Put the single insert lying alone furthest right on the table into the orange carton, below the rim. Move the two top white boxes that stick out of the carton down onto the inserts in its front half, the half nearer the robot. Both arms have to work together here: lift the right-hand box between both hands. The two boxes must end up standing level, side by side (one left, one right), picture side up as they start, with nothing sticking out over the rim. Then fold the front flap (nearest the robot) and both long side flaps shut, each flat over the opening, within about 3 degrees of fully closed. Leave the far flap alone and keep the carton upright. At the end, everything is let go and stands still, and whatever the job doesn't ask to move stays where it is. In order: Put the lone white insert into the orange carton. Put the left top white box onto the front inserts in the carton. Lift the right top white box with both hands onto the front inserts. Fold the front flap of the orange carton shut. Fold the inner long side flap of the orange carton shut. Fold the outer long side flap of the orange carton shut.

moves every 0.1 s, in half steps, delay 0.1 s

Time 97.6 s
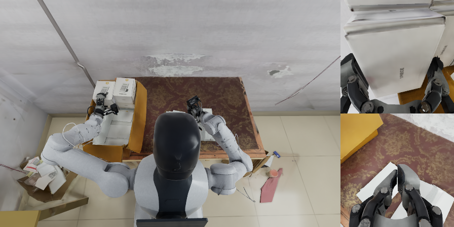C562 R533745397447541574581498559000e612765308 L392762420504520598498598480101e383687305

L496468449500500500490
L496478435498500500490
L496488437e492478444
L495486439500498500490e498476449
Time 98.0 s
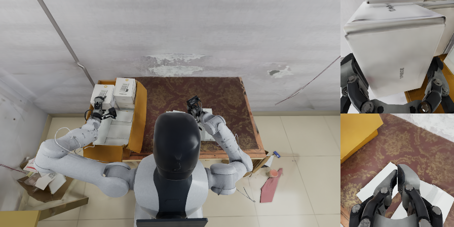C562 R533745397447541574581498559000e612765308 L392758408504522597498597478101e382681297

L494486434
L498486437498498500490
L498490437
L496488433498500502490e513468453
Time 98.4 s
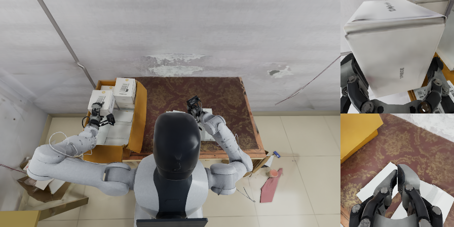C562 R533745397447541574581498559000e612765308 L391756395503523597499597477101e384674289

L496494437e508478451
L493500438490500500490
L493508438482500499490
L494508448484500502490
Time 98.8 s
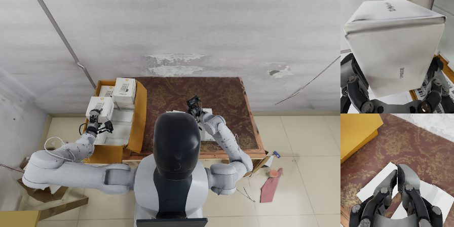C562 R533745397447541574581498559000e612765308 L390758382503532595499595468101e388668282

L496514461482500501490e514480472
L495520469480500501490e512486476
L495514477484500502490
L498508486490500502490
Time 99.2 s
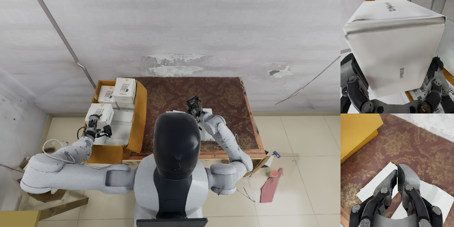C562 R533745397447541574581498559000e612765308 L389762375502545589498589455101e391664279

L501512494492500501490
L500516500490500498490
L500514502492500501490
L499510506494500501490
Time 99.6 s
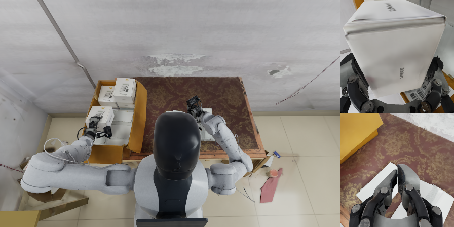C562 R533745397447541574581498559000e612765308 L389765374502551586498586449101e392662280

L499508504
L499506504
L497510504
L497508504
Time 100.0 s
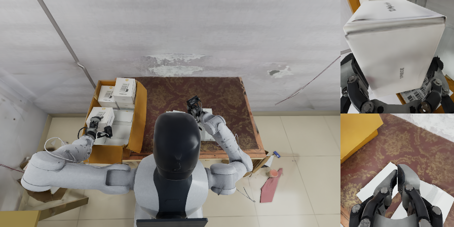C562 R533745397447541574581498559000e612765308 L389768373502553585498585447101e392663281

L497502504
L499496504
L499496504
L499496504
L498498502
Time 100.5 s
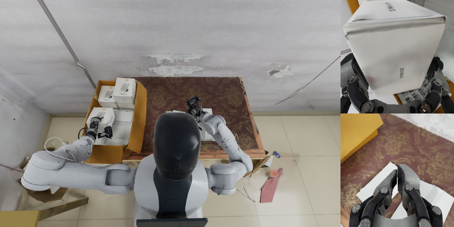C562 R533745397447541574581498559000e612765308 L389768374502553585498585447101e391664281

L498498502
hold
hold
hold
L500500500500500500519
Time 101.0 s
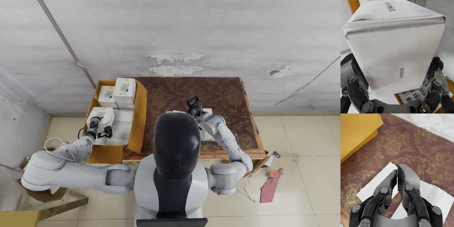C562 R533745397447541574581498559000e612765308 L389768374502552585497585448101e391664281

L500500500500500500519
L500500500500500500516
hold
hold
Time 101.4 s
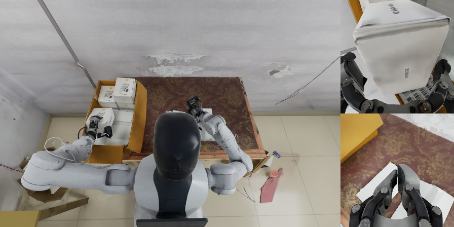C562 R533745397447541574581498559000e612765308 L389767374502552585497585448119e391664281

hold
hold
L500508498490500500500
L500516498478500501500
L500514500473502502500
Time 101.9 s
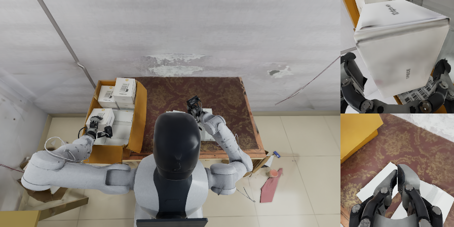C562 R533745397447541574581498559000e612765308 L389770373501559581498581441119e392663282

L500512502475502502500
L500514502475500502500
L500516500473500502500
L500490488486502502500
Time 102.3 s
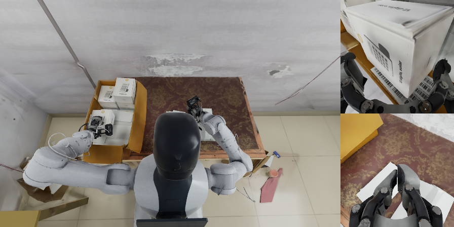C562 R533745397447541574581498559000e612765308 L389773373501574568497568427119e395660283

L497462477
L497444479
L498434488
L499426496500498500500
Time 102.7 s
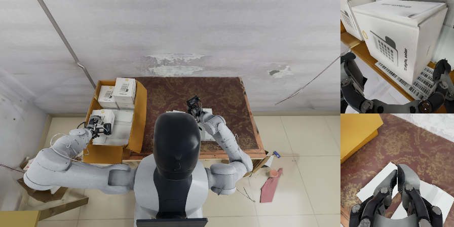C562 R533745397447541574581498559000e612765308 L389763370502574567496567426119e402654280

L501428508499490492491
L507432523500482484491
L506442527502486486493e506498473
R470498497500494498500 L509450532502482484488e497504481
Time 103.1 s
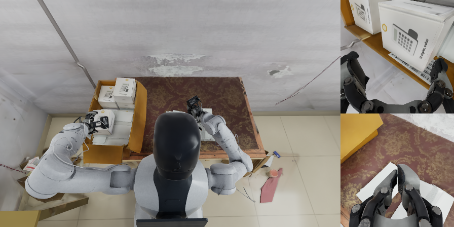C562 R533745397447541574581498559000e611765309 L390750373502575566509566425111e407651274

R442498497503490496500 L510452538504474476489
R426496495505488495500 L513454545504476474483
R426498495505488495500 L513458549502476476488
R426496495505486495500 L518464553500474476482
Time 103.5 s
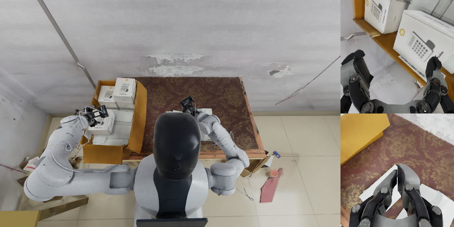C562 R520745396443541571576494565000e606765315 L393740382503573568536563431091e406651274

R426498495503486494500 L521468558502474474487
R432496494503488494500 L525480562502478476480
R438496495505490497500 L526490565499480480486
R452496497505492497500 L524496552498484486492
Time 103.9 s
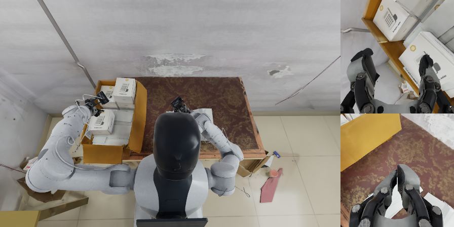C562 R507744395439542567570490570000e599765323 L398734395504571570559555441068e405652281

R456500497503492496500 L524500552500486486486e484514538
R454498497503492496500 L527504559500484484487e481518546
R450498496503492496500 L532504566501484482492
R468498497502494498500 L520504540500490490500
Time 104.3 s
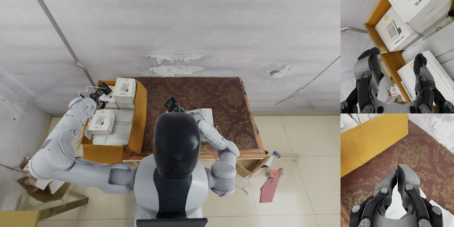C562 R498744395437542565566487574000e594764327 L403733407504570571571548449054e403654289

R470500497503494496500e491486519 L518506539500490490487
R462500498503494496500e484484524 L524504554500484486487
R452498497503492496500 L530504565498484484492
R468498497 L518506539497490491500
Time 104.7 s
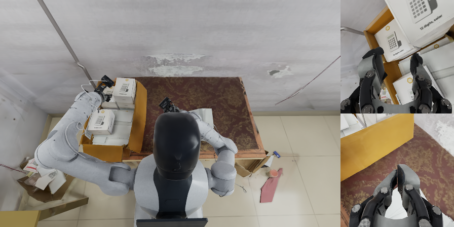C562 R491744394435543563563484576000e591763331 L408733417504570571581540456042e404656298

R468500499502494498500 L518506541499490492486e497516536
R461502502503494496500 L524506556500484486486e499522546
R451502501503492496500 L532504568501484482491
R470500499503494496500 L518506539500490490500
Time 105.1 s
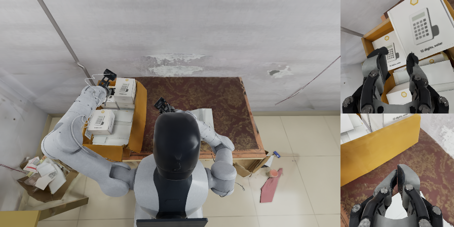C562 R484744395433543561559482578000e586762334 L412733428504569572588532465029e405659307

R470500499503496496500 L518508539500490490488
R461500502503494496500 L522508554500486486488
R451502501503492496500 L530506565500484486492
R469502501 L518508541499490492500
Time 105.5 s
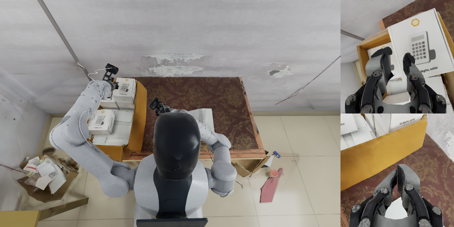C562 R477745395432543559556479580000e581760336 L417733438503568573594523474017e408662316

R469504501500496498500 L518510541499492492492
R461504506502494498500 L520514556498486488492
R452504507503492496500 L528516567500486486495
R469504503 L518514543499492492500e512530538
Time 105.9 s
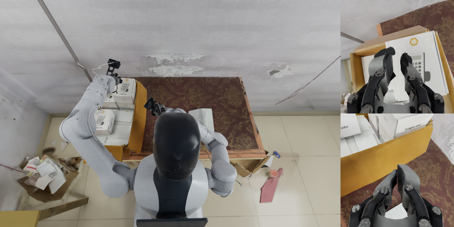C562 R470746396430544556552477582000e576759338 L421734449503568574597515482008e412667325

R469502503502496498500 L514518543499492494500
R461506506503494496500 L517518557500490490500
R457508505503494496500 L523524562500490490500
R469502503 L516520543499494494500
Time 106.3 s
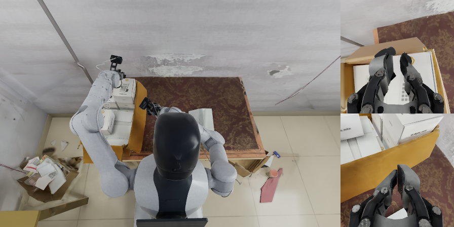C562 R463747397429545555549475584000e571757340 L424737460503567574599509489008e416675334

R475504502500496498500 L513516534499494496492
R475502504502496498500 L511514534499494494492
R477504503502496498500e476504498 L514514530499494494500
R482502501e478506497 L509514524
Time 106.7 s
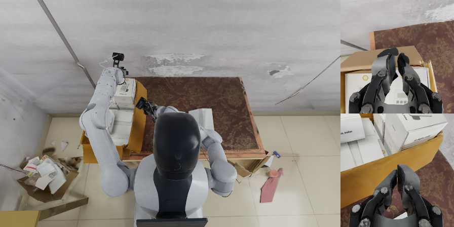C562 R458747398428545554547473584000e567756341 L426739466502567574600504493000e421681340

R486502502 L507510519500498498500
R488502502500498500500 L506510515500498498500
R490500502 L506510513498498498500
R490500502 L508510513498498498500
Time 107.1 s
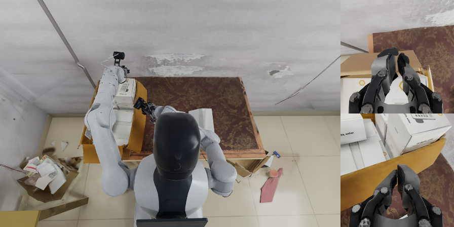C562 R456748398428545553546474585000e565757341 L427740470502567574600503495000e424686343

R488500500500498498500 L508510513500498498500
R488502498 L506510513498498498500
R492500499 L505508507
R496500499 L504504503
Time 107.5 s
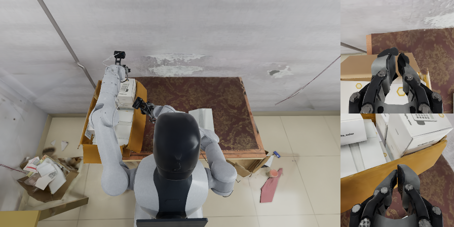C562 R455748398428545552545473585000e564756341 L428741473502567574600502496000e426689345

L502504498
L502504498
L502504498
L502504498
L502504498
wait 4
L493522507
L484542514498498500500
L485548508
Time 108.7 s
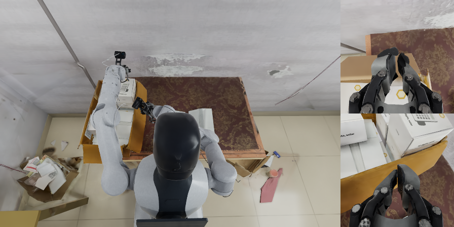C562 R454748398428545552545473585000e563756341 L427745474502568573600501496000e427692346

L492540501
L496524485492500501500
L493516469482498501500
L491504466482498501500
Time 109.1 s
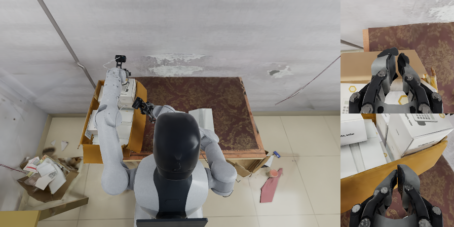C562 R454748398428545552545473585000e563756341 L427752470502573568600501497000e427695347

L493498467482500501500
L491502464482500501500
L491502466482498501500
L493500479490498500500
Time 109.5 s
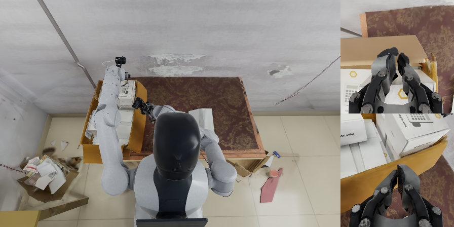C562 R454748398428545552545473585000e563756341 L426754463501582557600501496000e427693346

L495500483492500501500
L495502479488500502500
L493500479488498502500
L495498491
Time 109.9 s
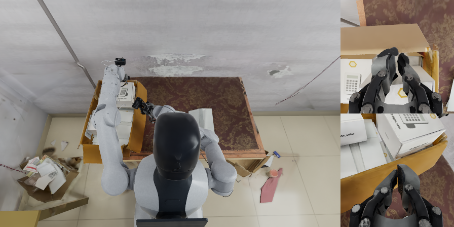C562 R454748398428545552545473585000e563756341 L426754459501587550600501496000e427692346

L495500491496500501500
L496500489494500501500
L496500485494500501500
L496500487494498501500
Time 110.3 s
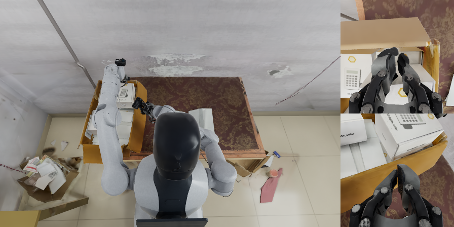C562 R454748398428545552545473585000e563756341 L426755457501588547600501496000e428692346

L494500485492498501500
L493498491
L496500497
hold
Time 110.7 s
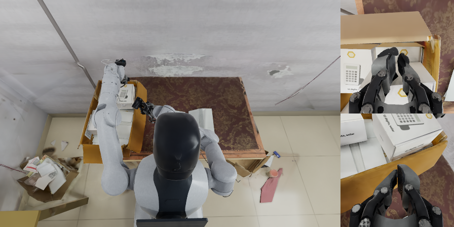C562 R454748398428545552545473585000e563756341 L426755455500590543600501496000e428692346

L494500501
L494498501
L496498501
hold
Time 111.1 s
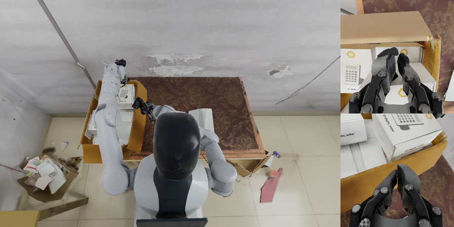C562 R454748398428545552545473585000e562756341 L426755455500590543600501497000e428692346

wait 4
R472508500502498498500
R441516501505498497500
R428522497505496497500
R454514497e457502491
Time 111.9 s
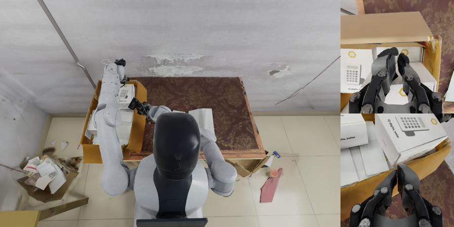C562 R445750398428545552543470585000e557755341 L425755455500590543600502497000e428692346

R457514502e455502489
R443518505500500500500
R439518503
R449516504
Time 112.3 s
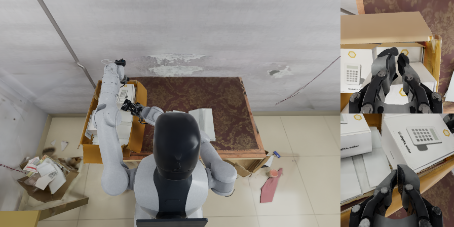C562 R434753399427545552542469585000e548754340 L425755455500590543600502497000e428692346

R460512508
R469512507
R473510506
R481508503
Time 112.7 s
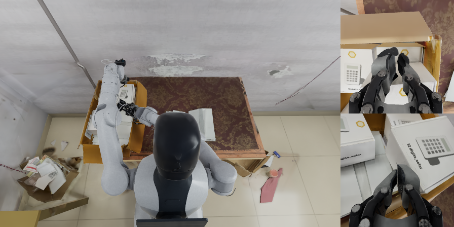C562 R427755400427545552542469585000e542751339 L425755455500590543600502497000e428692346

R491504509
R496502514
R498500516
R496500516
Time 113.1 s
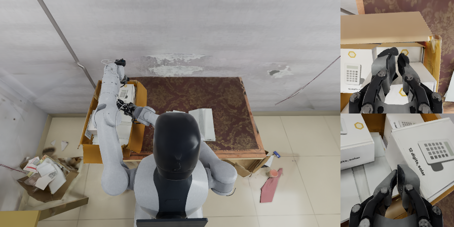C562 R425756402428545552542469585000e539750339 L425755455500590543600502497000e428692346

R500498514 L499500494
R506496513 L500500488
R507496509 L498500490
R506496511 L497500493
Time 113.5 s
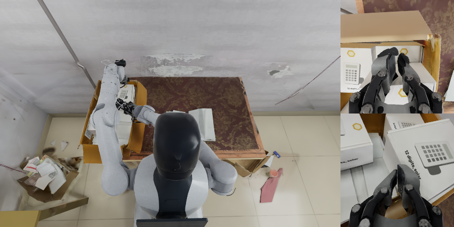C562 R425756403427545551541469586000e539749339 L425755454500590544600501497000e427690345

R508496511 L499502496
R508496511 L499504496
R508494513 L499504496
R508496513 L499502496
R508496513 L499502496
R508496513 L499504496
R508496511 L499504496
R508496511 L499504496
R508496513 L499504496
R508496513 L499504496
R506496511 L499504496
R508496511 L499502496
R508494511 L499502496
R507480509 L499488492
R507468505500502498500 L500476488
